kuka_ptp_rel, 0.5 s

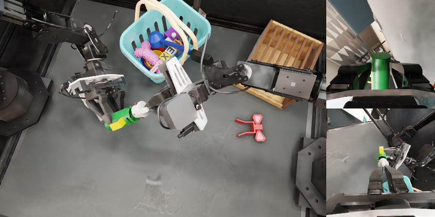R joints -13 4 19 55 33 -111, 24 42 204, -29 75 -60, 61 63 49, 9. L joints 36 7 46 -78 76 -91, -8 120 143, -79 -55 -28, 53 -37 -76, 38. Camera -115 -29 700, 28 8 -96, 24 -97 -1

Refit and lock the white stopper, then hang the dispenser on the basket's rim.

R: PTP_REL {A1 0.17, A2 -0.14, A3 0.18, A4 -0.36, A5 -0.12, A6 0.31}
R: GRIP(0.0)
L: GRIP(0.0)
